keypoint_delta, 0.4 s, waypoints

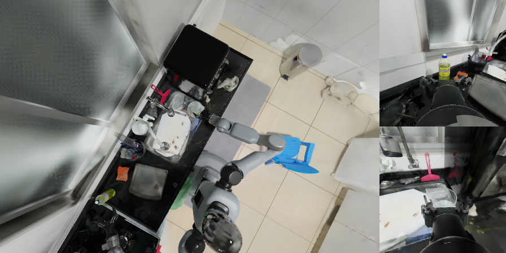R 54 1413 261, -61 57 55, 67 0 74, 90. L -583 1288 -475, -40 35 85, 90 -1 43, 101. Camera 1572, 0 100 8, 100 0 0

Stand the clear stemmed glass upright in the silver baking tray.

R501481498526501530472501470 L499497501505500501497500498
